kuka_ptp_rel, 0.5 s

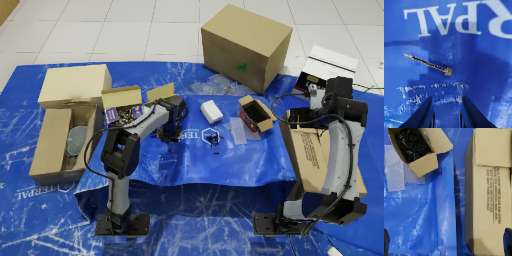R joints -14 78 99 -83 -6 -11, 282 -360 304, 48 -1 -88, -3 -100 -1, 98. L joints -28 115 92 -68 0 -25, 332 127 71, -1 0 -100, -7 -100 0, 23. Camera -185 32 988, 54 0 -84, 0 -100 -1

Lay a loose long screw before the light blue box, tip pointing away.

L: PTP_REL {A1 -7.62, A2 4.53, A3 2.69, A4 -4.65, A5 -14.89, A6 -58.51}
L: GRIP(23.8)
